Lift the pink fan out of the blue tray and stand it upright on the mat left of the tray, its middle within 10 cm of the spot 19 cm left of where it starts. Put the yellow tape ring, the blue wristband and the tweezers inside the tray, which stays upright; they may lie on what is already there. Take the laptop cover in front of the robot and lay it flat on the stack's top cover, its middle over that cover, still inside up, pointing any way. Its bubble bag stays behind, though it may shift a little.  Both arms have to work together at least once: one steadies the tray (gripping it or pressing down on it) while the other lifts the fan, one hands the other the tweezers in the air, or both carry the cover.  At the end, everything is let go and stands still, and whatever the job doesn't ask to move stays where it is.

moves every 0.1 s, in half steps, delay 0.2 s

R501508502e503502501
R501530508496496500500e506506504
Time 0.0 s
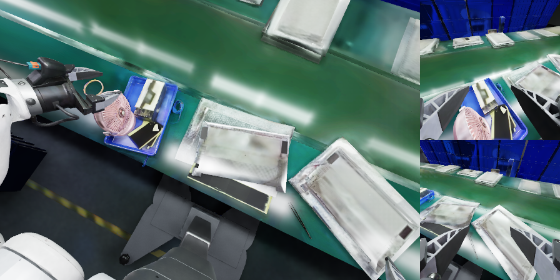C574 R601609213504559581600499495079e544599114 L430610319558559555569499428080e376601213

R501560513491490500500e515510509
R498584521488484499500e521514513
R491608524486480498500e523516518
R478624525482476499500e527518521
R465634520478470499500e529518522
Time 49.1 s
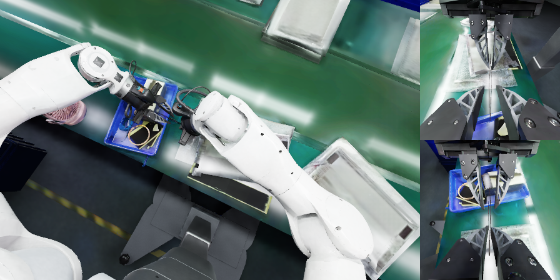C574 R475649303453585524545500589004e557600230 L464650309563571468455500411023e387570267

L500500500500500500477
L500500500500500500490
L499500498498500501495
L499500498498500501495
L499500498500500500495
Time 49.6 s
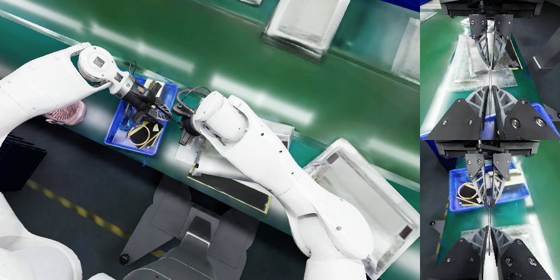C574 R475649303453585524545500589004e557600230 L464650309563571468455500411006e387570267

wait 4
R500500500500500500540
R500500500500500500540
R500500500500500500540
R500500500500500500540
R500500500500500500532
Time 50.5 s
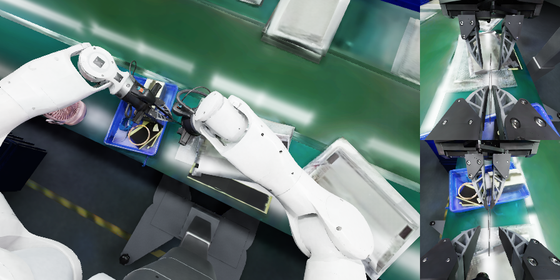C574 R475649303453585524545500589041e557600230 L464650309563571468455500411006e387570267

R500500500500500500517
hold
hold
hold
hold
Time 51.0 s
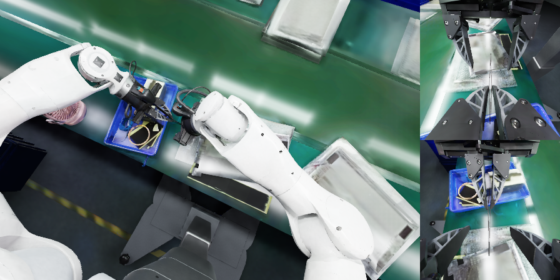C574 R475649303453585524545500589079e558599230 L464650309563571468455500411006e387570266

hold
R502498499
R509484496
R518470490
R534444487508498499500
R544428485517496499500
R548418479527496501500
R548414470533496501500
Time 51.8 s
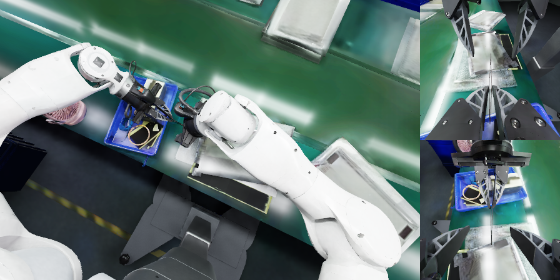C574 R478641300452584526544498590079e565593229 L464650309563571468455500411006e387570266

R545420467535496500500e574468445
R542430471536498497500e566462447
R545432474535498491500
R541432473535498489500
R534436478535500489500
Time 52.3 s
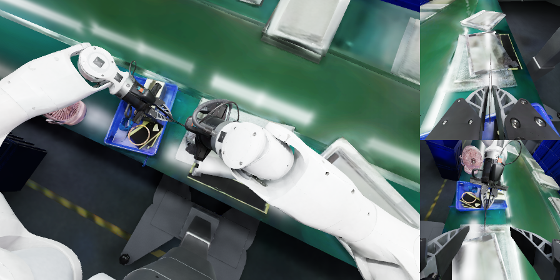C574 R488620293451573548540471587079e581586218 L464650309563571468455500411006e387570266

R530442478534502487500
R525454482531502486500e527460473
R520464485530502484500e522454480
R515478494517502488500
R503492497
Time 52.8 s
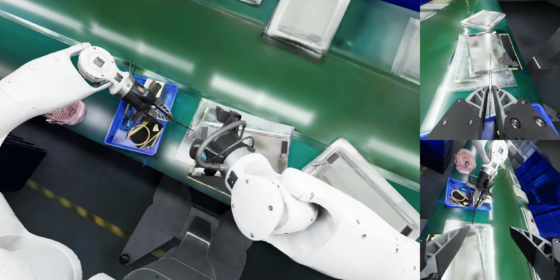C574 R495606288459561568536442573079e589580209 L464650309563571468455500411006e387570266

hold
hold
R503506503502500499500e503500497
R521526513505506496500e504506489
R548554525507514490500e507512482
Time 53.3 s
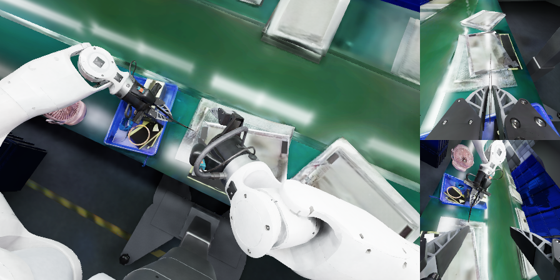C574 R496605287461559571534437570079e590578207 L464650309563571468455500411006e387570266

R571582528509518485500e509520472
R588602520513520481500e512524462
R597620503514520478500e513526455
R599628481513518475500e513528450
R593628457514514472500e512526447
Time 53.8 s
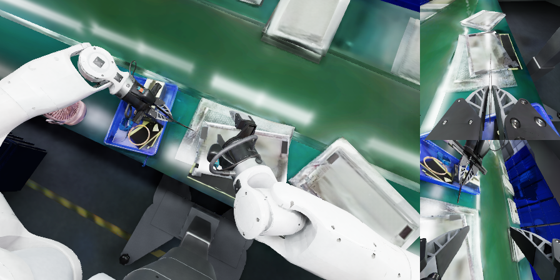C574 R514624293481552583533424555079e593582200 L464650309563571468455500411006e387570266

R577622431515506474500e510524443
R561612410514500476500e508520440
R545598395511496480500e507516442
R526582386508492483500e506510445
R512564388506490489500e504508450
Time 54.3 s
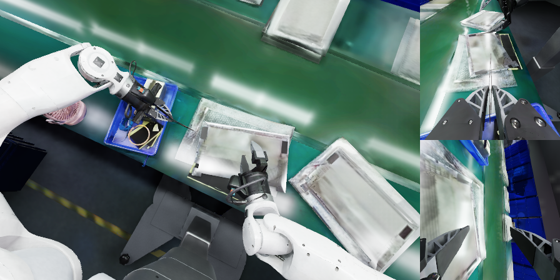C574 R531649279495541591518411541079e595587189 L464650309563571468455500411006e387570266

R501546399504490494500e504504459
R499532419503492497500e502502469
R500518450e500500480
R502508479e500500491
R500502496
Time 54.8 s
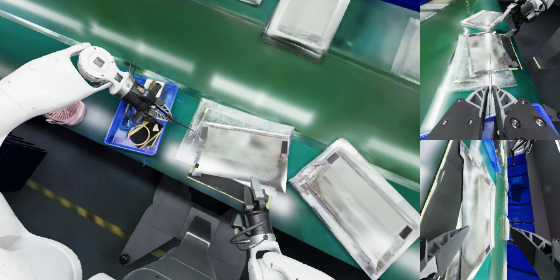C574 R533661255490536593507407536079e596588179 L464650309563571468455500411006e387570266

hold
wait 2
L487506501500494500495e493498494
L454522505500480500495e475496472
L413542501500462500495e451492443
L379558488498446501495e436488414
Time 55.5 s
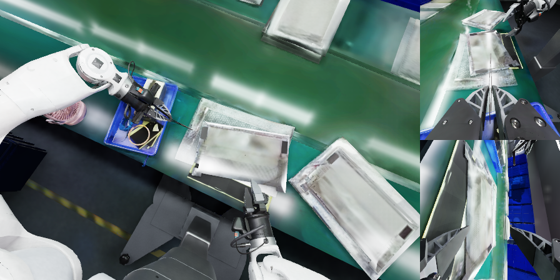C574 R533661254490536593507407537079e596588178 L461651309564571471459501409006e385570264

L362566469498436501495e434488394
L364566455498434501495e442488388
L381560443496440500495e457494392
L415544446496450495495e470502408
L455522467498468496495e486502443
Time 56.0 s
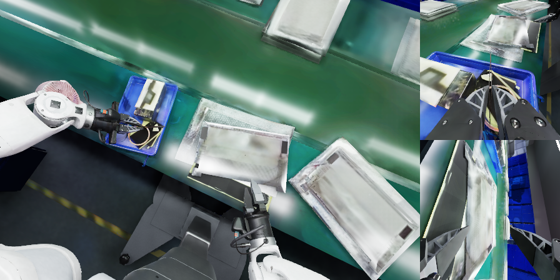C574 R533661254490536593507407537079e596588178 L429666305569572508510501400006e372567243

L485508485499488498495e495500478
hold
L503498501
hold
hold
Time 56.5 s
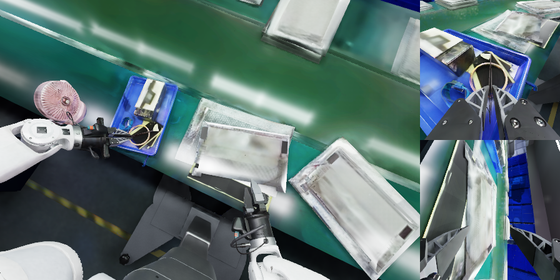C574 R533661254490536593507407537079e596588178 L420671299568571520529500404006e368567231

hold
L503500501500500500514
L503500501500500500511
L502500499500500500507
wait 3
L498498501
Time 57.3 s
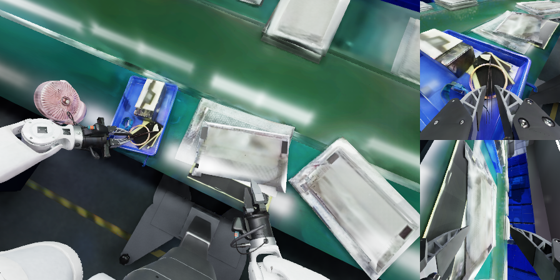C574 R533661254490536593507407537079e596588178 L421670299568571520529500404016e368567231

L498496501
L500478500
L502460499
L517438504502508504500
L533424505500514509500
L557422510499522513500
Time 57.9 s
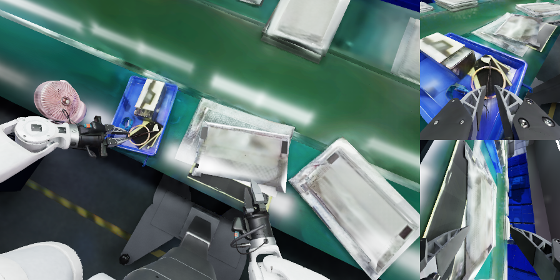C574 R533661254490536593507407537079e596588178 L421664298567572518527499404016e367567228

L570430511499528518500
L563446509500528515500
L544462507502526514500
L519482505501514508500
L508492503
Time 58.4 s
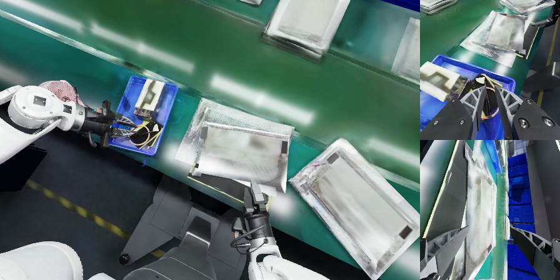C574 R533661254490536593507407537079e596588178 L434649300557582503506499400016e368566230

L500500500
hold
L501502502e501500506
L506504513499500503500e504500520
L517508530501502506500e511500541
L530512544501504508500e518502560
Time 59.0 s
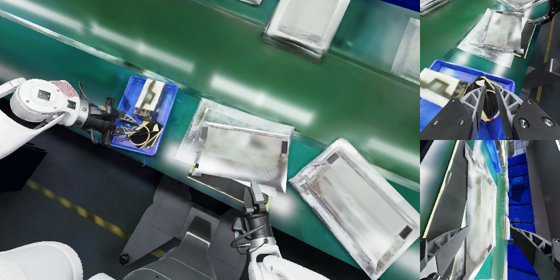C574 R533661254490536593507407537079e596588178 L436649301556583502504500400016e369566235

L543518553502506510500e526504574
L557522560502506510500e536508587
L575526561502506510500e547514593
L592532560504506509500e560520596
L612532556503508507500e573524597
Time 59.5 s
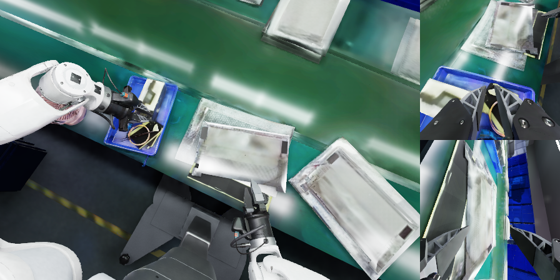C574 R533661254490536593507407537079e596588178 L446653313550587502500502400016e375567250

L628534547502508505500e587530593
L643536533503508503500e596538584
L653538516501508502500e605542574
L659536500498506501500e611546563
L660534486498506501500e612548547
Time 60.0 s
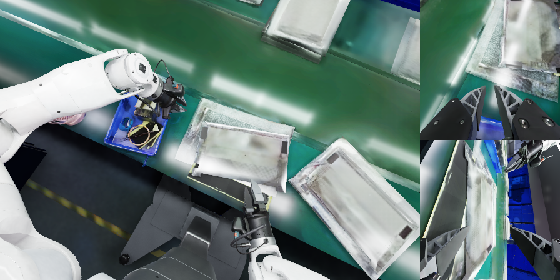C574 R533661254490536593507407537079e596588178 L478661325545589501494505400016e396575273

L654532472497506499500e609546533
L644528461497504497500e601544521
L629524454495502498500e592538510
L612520451495502498500e582534503
L590516456497502497500e565528498
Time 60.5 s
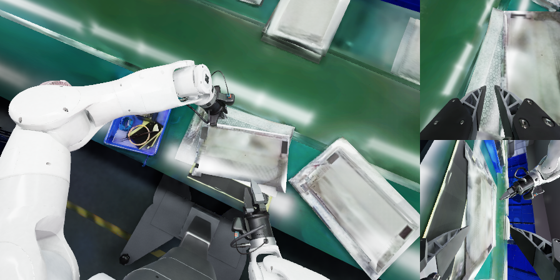C574 R533661254490536593507407537079e596588178 L520670318545589497489502401016e424586283

L565510465497502497500e547520497
L536506478e527512497
L512502493e511504500
hold
hold
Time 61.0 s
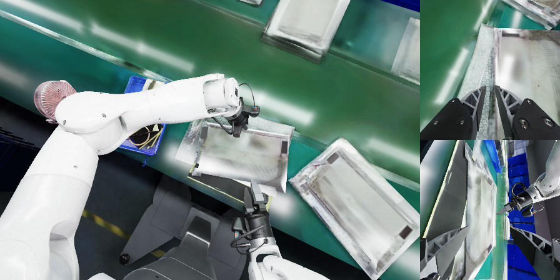C574 R533661254490536593507407537079e596588178 L534672311547588495488500401016e436591283

hold
hold
L501504502500500500484
L501508502500500500484
L502510499500500500495
L501512497
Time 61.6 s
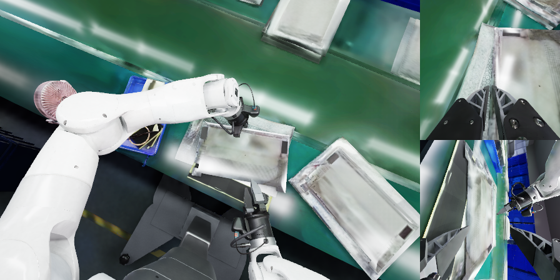C574 R533661254490536593507407537079e596588178 L534673311547588495488500401000e436591283

L501512497
L500510500
L500508500
L500510500
L499508498
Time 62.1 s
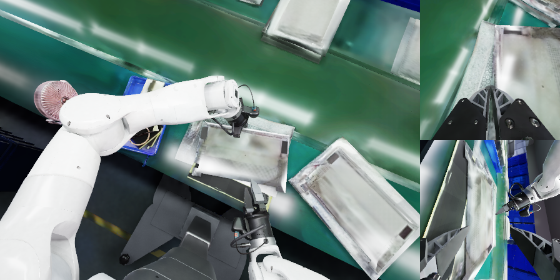C574 R533661254490536593507407537079e596588178 L534675311547588495488500401000e437592282

L499506498
L502506499
L500508500
L499508498
L499506498
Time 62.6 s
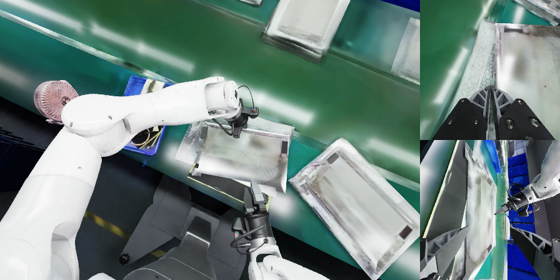C574 R533661254490536593507407537079e596588178 L534676311547588495488500401000e438593282

L500506500
L502506499
L501506497
L499506498
L500508500
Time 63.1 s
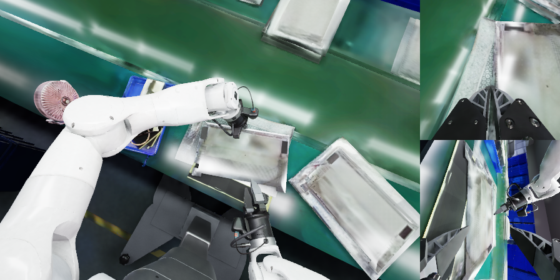C574 R533661254490536593507407537079e596588178 L534677311547588495488500401000e438593282

L500508500
L499508498
L500500500
hold
hold
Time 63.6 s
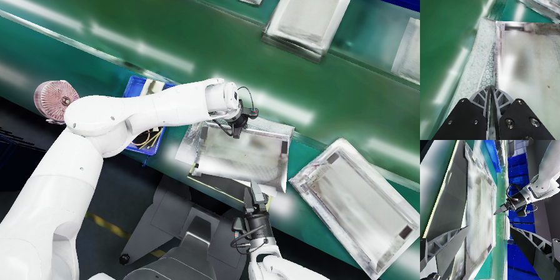C574 R533661254490536593507407537079e596588178 L535678311547588495488500401000e438593282

hold
L498504501
L496508502
L495510502
L493514503
L493514503
L494512501
L496510502
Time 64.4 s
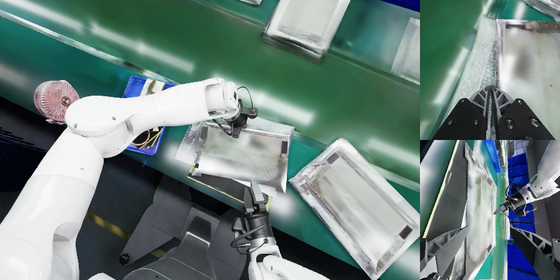C574 R533661254490536593507407537079e596588178 L534679312547588495488500401000e439594282

L495512502
L493514503
L492516501
L492514501
L492514501
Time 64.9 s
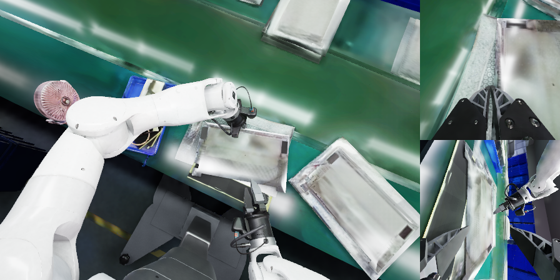C574 R533661254490536593507407537079e596588178 L534679312548588494488500401000e439594282

L492514501
L492514501
L492514501
L492514501
L492514501
L492514501
L498500501
L504486500
L506474493
L507464486
L504474489
L503488497
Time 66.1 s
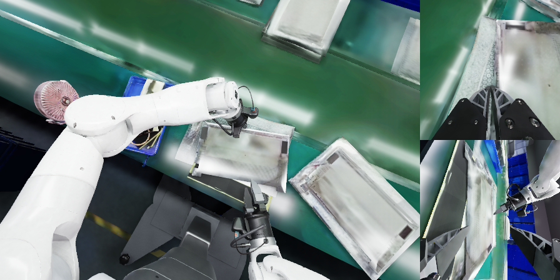C574 R533661254490536593507407537079e596588178 L534677311546589495488500401000e439593282

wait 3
L500502500
L500506500
L500510500
L500510500
L499508498
L499508498
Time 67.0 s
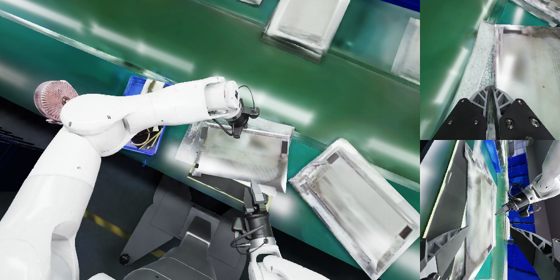C574 R533661254490536593507407537079e596588178 L535675311547588495488500401000e437592282

L500508500
L500508500
L499508498
L499508498
L500508500
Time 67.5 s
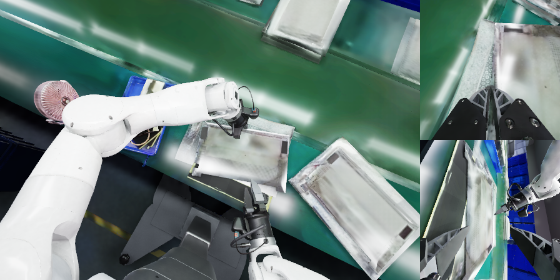C574 R533661254490536593507407537079e596588178 L535676311547588495488500401000e438593282

L500508500
L499508498
L499508498
L499508498
L499510498
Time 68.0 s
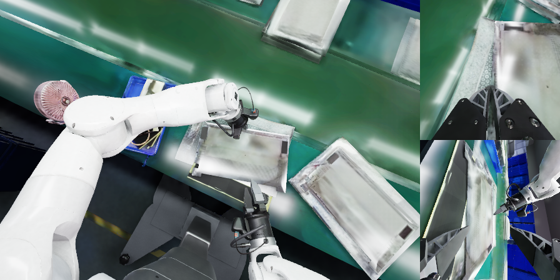C574 R533661254490536593507407537079e596588178 L535678311547588495488500401000e438593282

L500500500
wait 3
L497504499
L495508498
L495510498
L492514497
L492516497
L489518496
